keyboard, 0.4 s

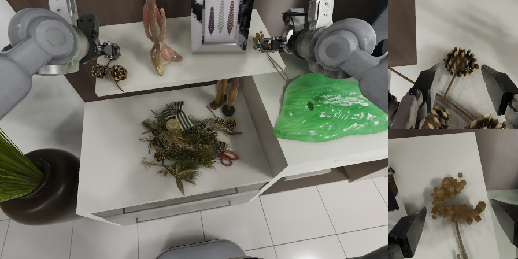R 230 462 571, -20 59 78, 97 0 25, 76. L -256 455 513, -1 71 70, 100 0 1, 48. Camera 902, 0 88 48, 100 0 0

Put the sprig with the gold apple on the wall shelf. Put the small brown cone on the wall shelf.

R> a20 r29 s66 L> d31 r29 s72 e2
